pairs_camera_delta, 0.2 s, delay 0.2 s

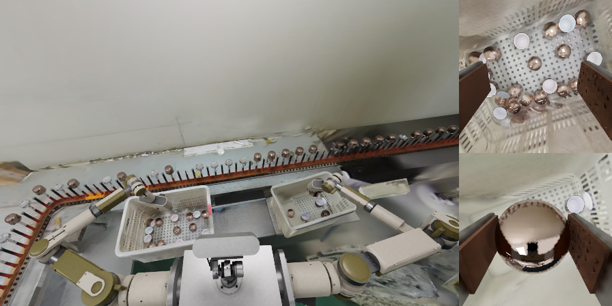R 538 237 1211, 3 39 92, 100 2 -5, 52. L -378 319 1119, 8 50 86, 98 11 -15, 73. Camera 1379, -3 -67 -74

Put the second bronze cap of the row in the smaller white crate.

R: position x=+25 y=+76 z=+132 rotation rx=-1.7 ry=+1.3 rz=+1.3 grip=-11 | L: position x=-1 y=+2 z=+1 rotation rx=-0.1 ry=+0.0 rz=+0.0 grip=-1
